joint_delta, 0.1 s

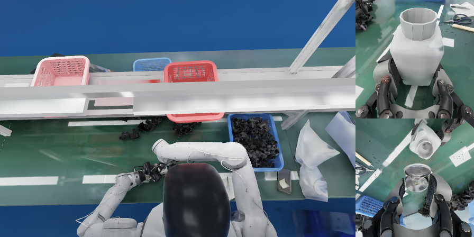R joints 13 -95 -19 -80 -13 -51 65, 343 95 183, 1 0 -100, 67 74 0, 40. L joints 81 -51 -54 -72 89 -40 42, 330 137 48, 33 -93 -17, -94 -34 0, 52. Camera 64 23 1325, 44 1 -90, -1 -100 -2

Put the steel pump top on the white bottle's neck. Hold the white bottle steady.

R500455487538436435429489 L500500500500500500500468
